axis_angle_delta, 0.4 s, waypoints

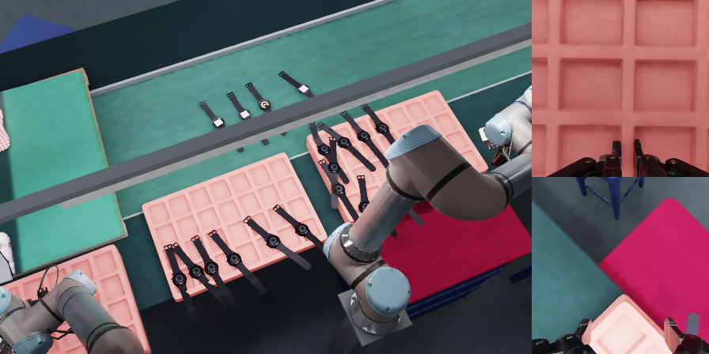R 270 -841 142, 1 0 -100, -70 71 -1, 76. L 289 587 80, 0 0 -100, -100 -1 0, 15. Camera -228 129 1622, 42 -17 -89, -38 -93 0

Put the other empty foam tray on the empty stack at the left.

right position: 0.0 0.0 0.0; rotation: 0.24 0.38 -0.89 0.2; gripper: 7.6
left position: -0.1 0.1 -0.2; rotation: 0.22 0.30 0.93 0.1; gripper: 0.0
